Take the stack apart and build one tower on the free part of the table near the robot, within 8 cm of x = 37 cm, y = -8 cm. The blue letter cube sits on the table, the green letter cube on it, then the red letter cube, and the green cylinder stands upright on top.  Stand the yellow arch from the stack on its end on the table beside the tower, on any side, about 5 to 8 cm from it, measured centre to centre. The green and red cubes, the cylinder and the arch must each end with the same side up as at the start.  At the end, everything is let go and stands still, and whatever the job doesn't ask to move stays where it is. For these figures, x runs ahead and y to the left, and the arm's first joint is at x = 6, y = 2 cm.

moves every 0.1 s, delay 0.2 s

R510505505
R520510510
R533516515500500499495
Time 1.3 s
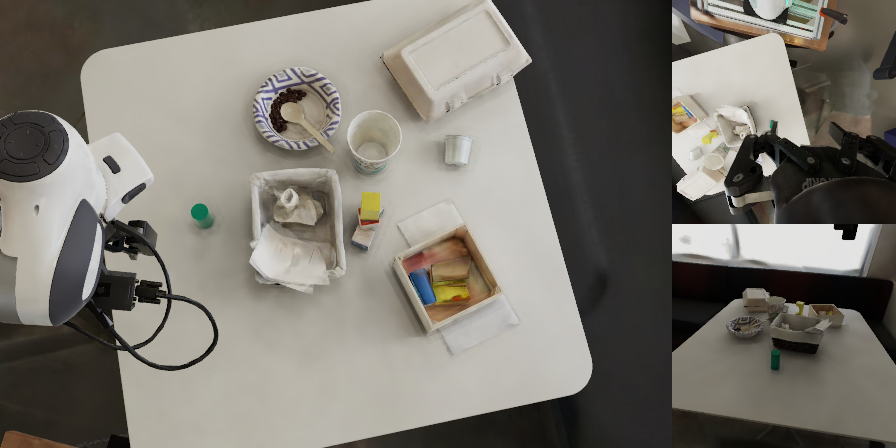C576 R428742305489599497401489510088e433656190

R543521518501499499495
R548523520501498498492
R548523520501498498500
R548522520501497498492
R547521521501497497500
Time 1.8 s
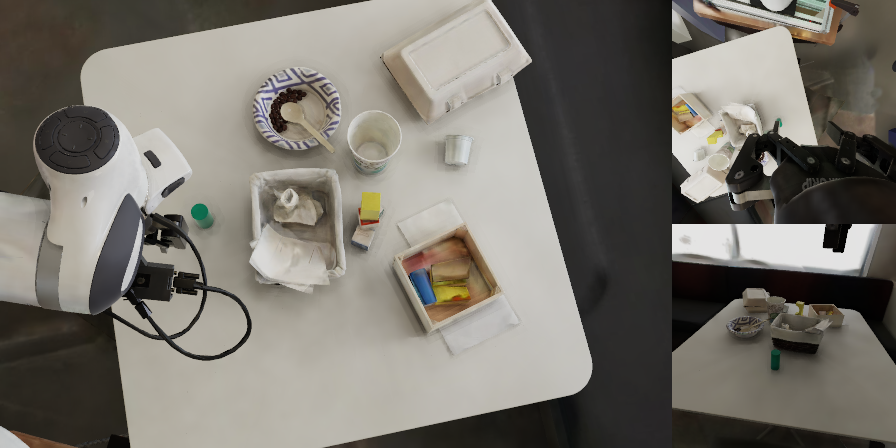C576 R440749310489599497401489511079e434655196

R547519522501497497492
R548518522501497497495
R548518523501497497491
R549519523501497497495
R549520523501497497491
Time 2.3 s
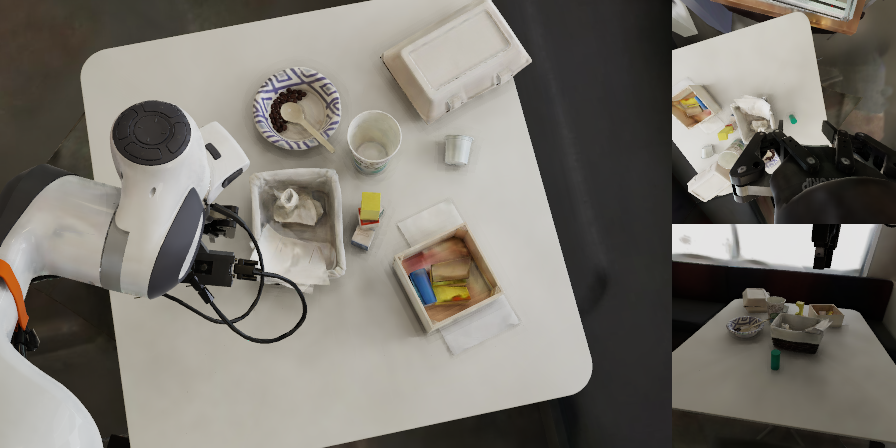C576 R456757315491600498401491510069e437654205

R550520523500497497495
R550520523500497497493
R550520523501497497500
R550520524501497497500
R551520523501497497500
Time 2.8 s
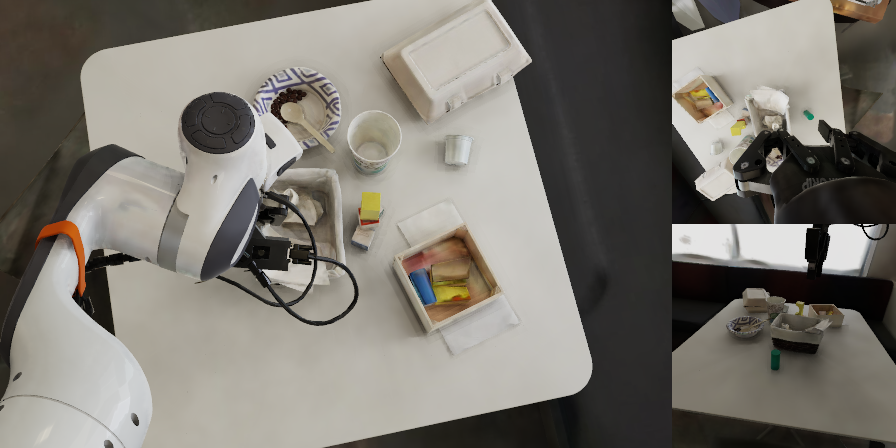C576 R471765321493600498401493509058e440655217

R551520523500497496500
R551520523500497496500
R551521523501497496500
R551521523501497497500
R551521523501497497500
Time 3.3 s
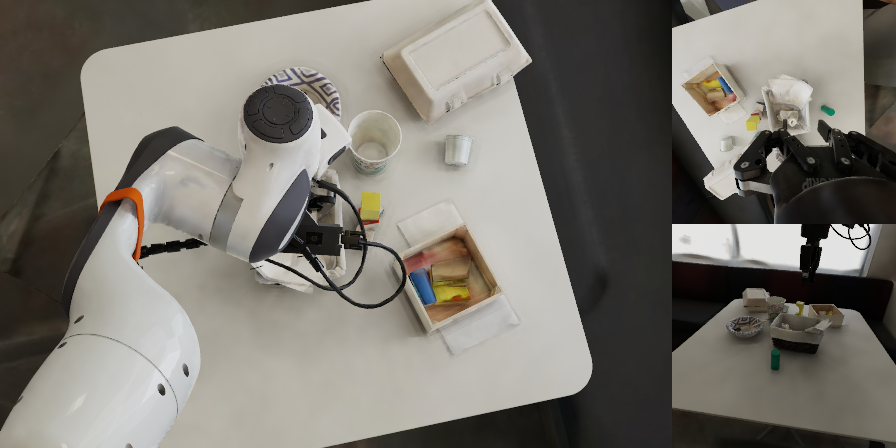C576 R486773328496600499400496508058e445658228

R551521523501497497500
R549520524501498498500
R544519523
R537515520
R531513519501498499500
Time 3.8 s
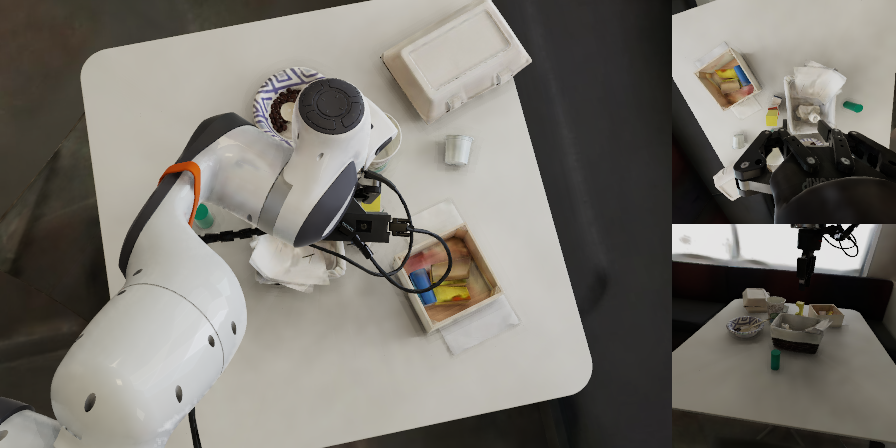C576 R502781333499600498400499506058e450663239

R526510517
R522508515
R519506513
R517504512
R516503511
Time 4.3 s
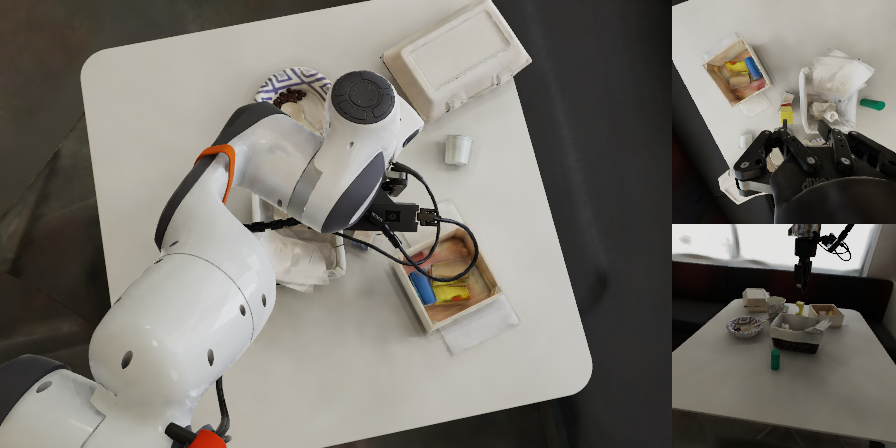C576 R510786336500600498400500506058e454667246

R514502510
R513503509
R513504508
R511503508
R510502508
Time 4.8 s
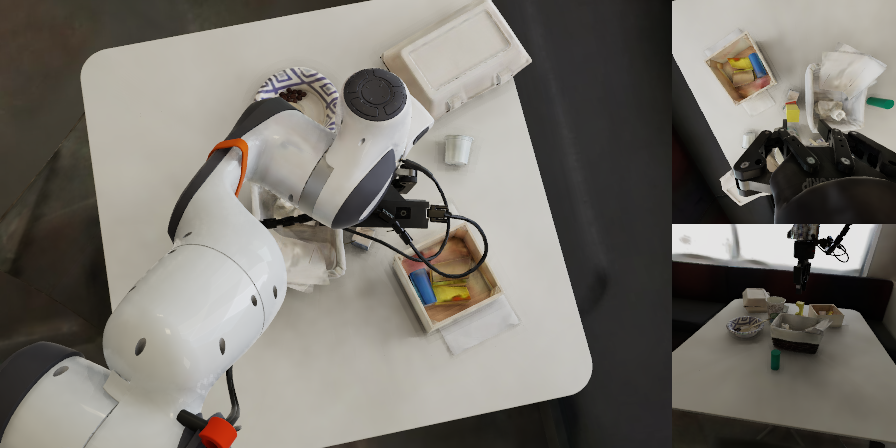C576 R513788337500600498400500505058e456669248

R508500507
R507499507
R506498507503499500500
R506498506503499500500
R505498505
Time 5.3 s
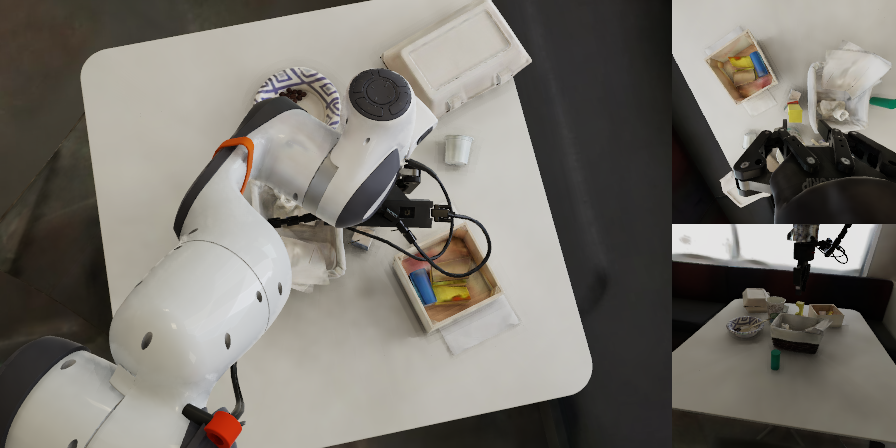C576 R514789338500600498400500505058e456669249

R504499503
R502500502
hold
hold
hold
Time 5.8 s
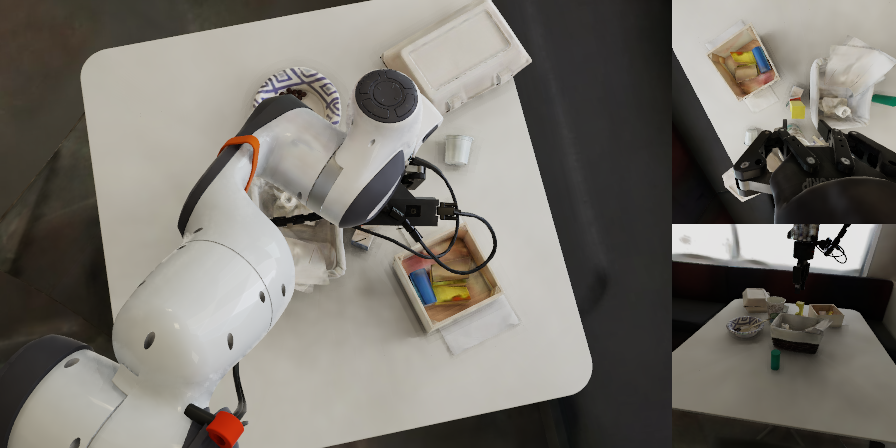C576 R516788339500600500400500505058e457670250

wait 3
R501511500
R502523500
R502522500
R501527498
R501527497500499500500
R500525497
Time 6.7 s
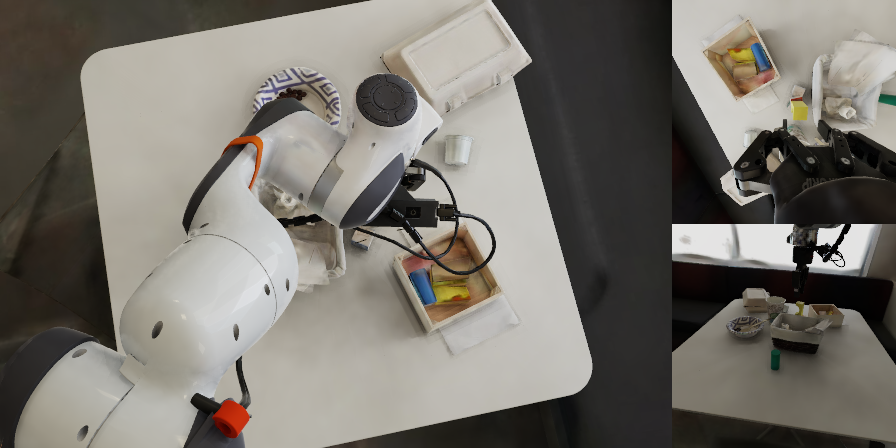C576 R516795340500600500400500505058e458672253

R499522496
R498514496
R497511496
R496509495
R495509495
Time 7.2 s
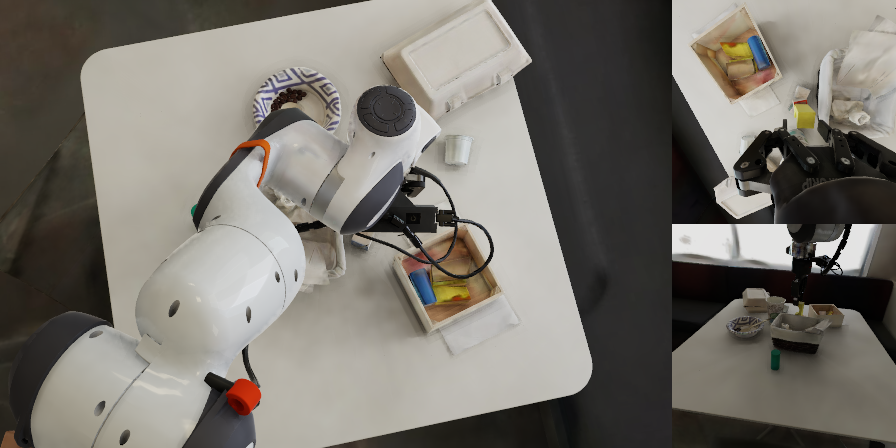C576 R517801340501600500400501504058e459675256

R495510494
R495509494
R494509494
R494509494
R494506495
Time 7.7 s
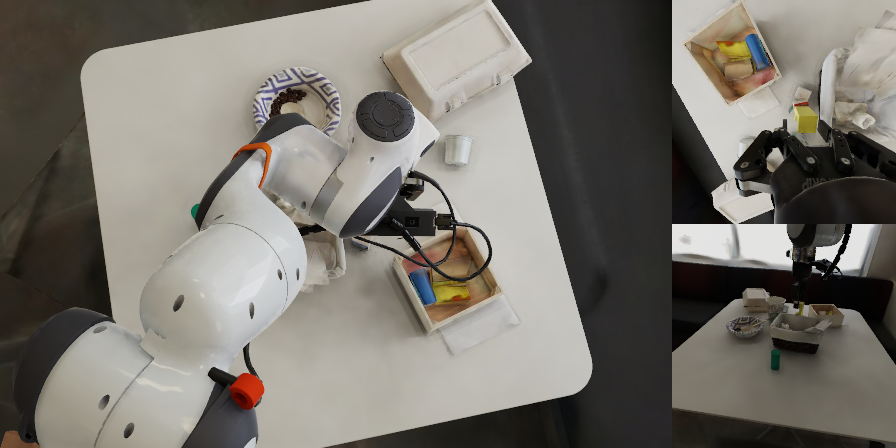C576 R517805339501600500400501504058e459676256

R495504496
R495502497
R495501497
R495501497
R495501497
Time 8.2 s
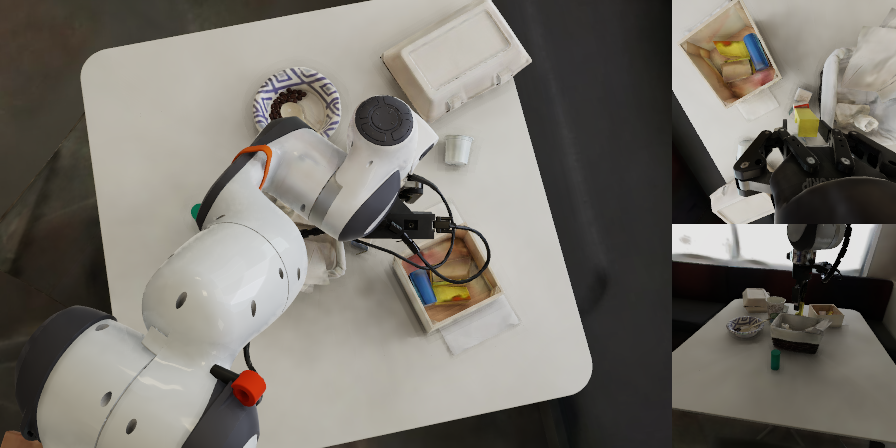C576 R517806339501600500400501504058e460676257

R495500496
R496499497
R498498497
R498497498
R499496498
R499496499
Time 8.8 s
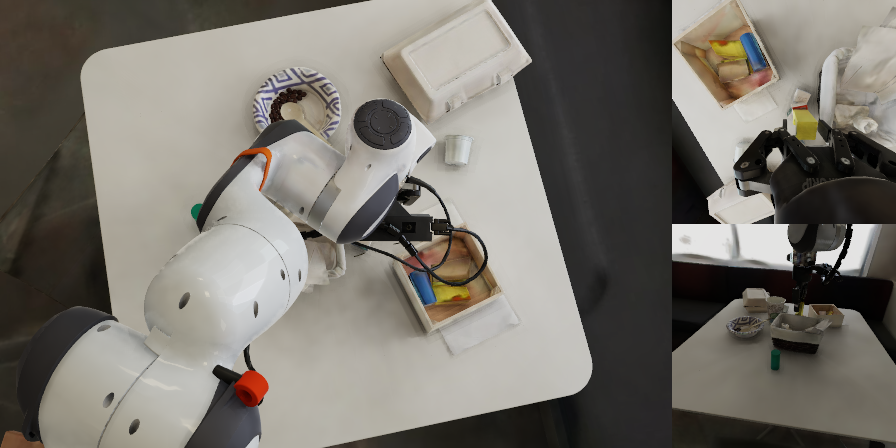C576 R516807338500600500400500504058e460676256

R499497499
R499498499
hold
hold
hold
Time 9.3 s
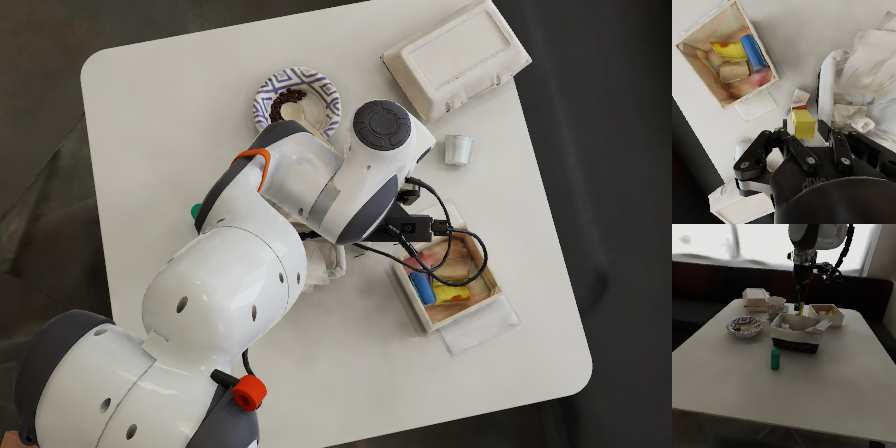C576 R516806338500600500400500504058e460675256

hold
hold
R500501500499500500460
R500501500499500500460
R500501500499500500461
R500501500499500500471
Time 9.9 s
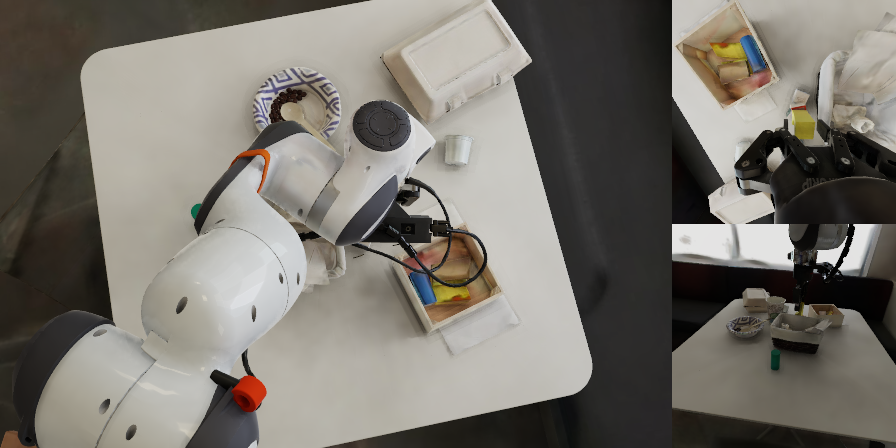C576 R516806338500600500400500504046e460675256

R501501500499500500481
R501501500499500500487
R500501500499500500487
R500501500499500500487
hold
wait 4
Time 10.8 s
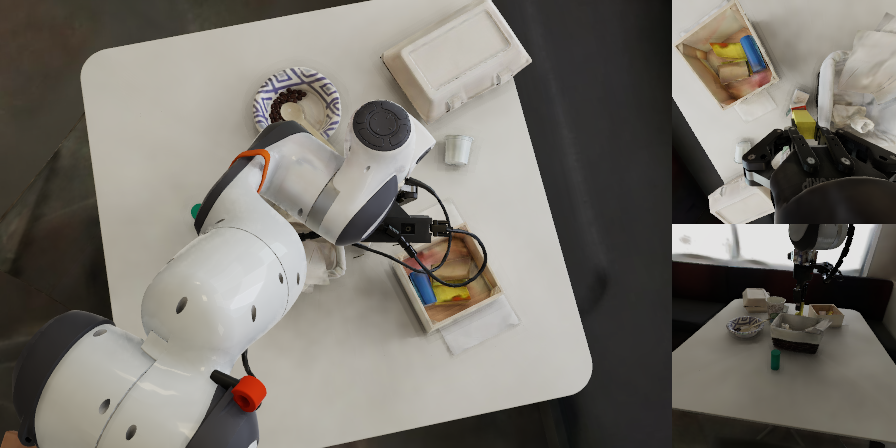C576 R515806338500600500400500504030e460675256

hold
R500491499
R500481498
R500475496
R500469493
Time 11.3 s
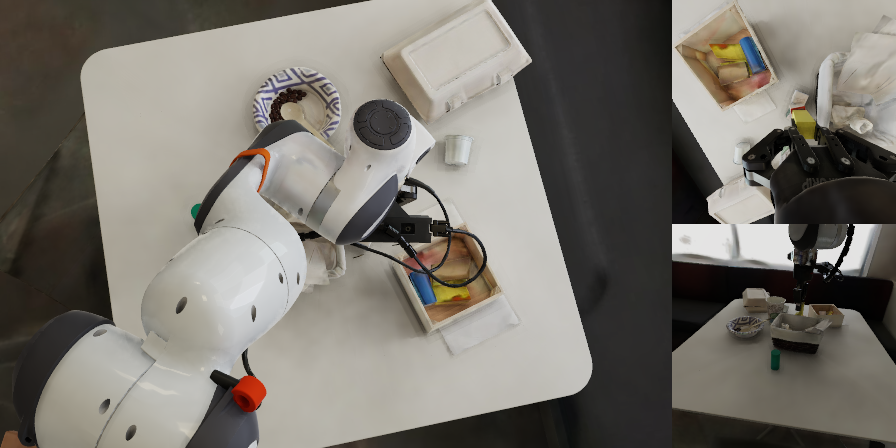C576 R515805338499600499400499503030e459674255

R501469488
R502470484
R501474478
R500478473
R498481467
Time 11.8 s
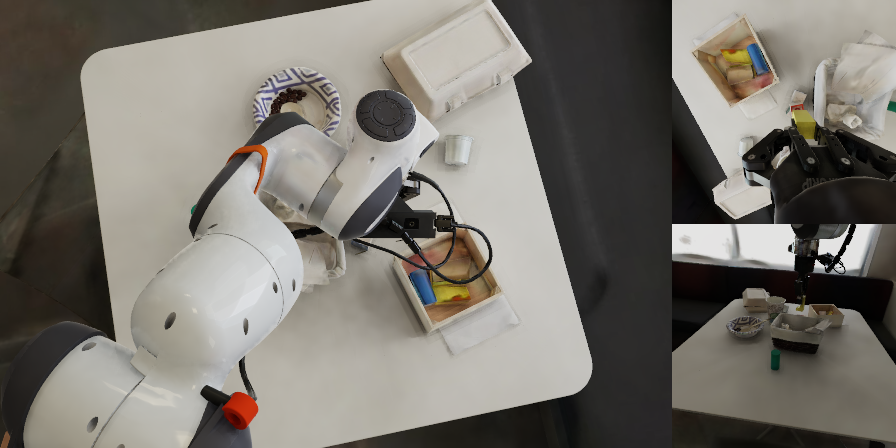C576 R516797336500600499400500503030e458672252

R497482463
R496483459501501500490
R495484457
R493486455
R492488455
